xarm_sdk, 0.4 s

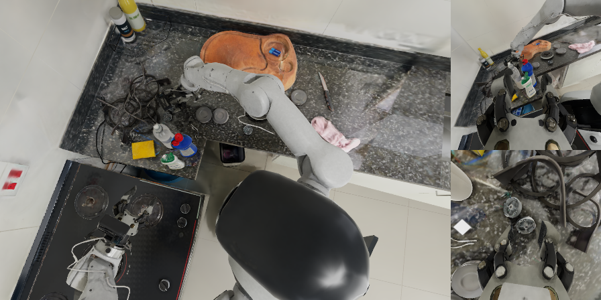R 634 -210 31, 34 54 -77, 91 -39 12, 54. L 398 120 334, 10 -99 -7, -97 -8 -24, 54. Camera 197 -8 1010, 11 -17 -98, -83 -56 0
right.set_servo_cartesian([634.1, -209.6, 31.0, 170.8, -38.8, 72.5])
right.set_gripper_position(383)
left.set_servo_cartesian([398.0, 120.2, 334.0, -106.1, -75.7, -158.5])
left.set_gripper_position(382)

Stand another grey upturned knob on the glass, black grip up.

right.set_servo_cartesian([636.8, -203.2, 16.8, 170.8, -39.1, 72.6])
right.set_gripper_position(386)
left.set_servo_cartesian([397.9, 120.2, 333.9, -106.2, -75.7, -158.5])
left.set_gripper_position(388)
